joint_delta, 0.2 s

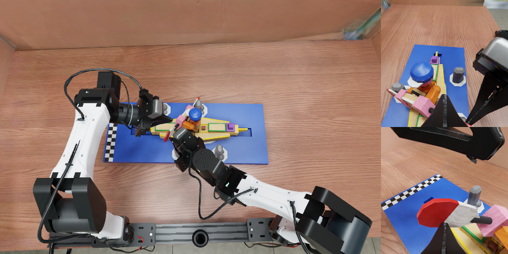R joints 55 86 33 33 10 4, 269 81 176, 69 65 -32, 69 -73 0, 0. L joints -1 98 79 -68 65 85, 309 88 243, 0 -91 -42, -100 -1 2, 0. Camera 32 32 909, 36 -1 -93, -4 -100 0

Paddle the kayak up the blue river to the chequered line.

R505512516510510501500
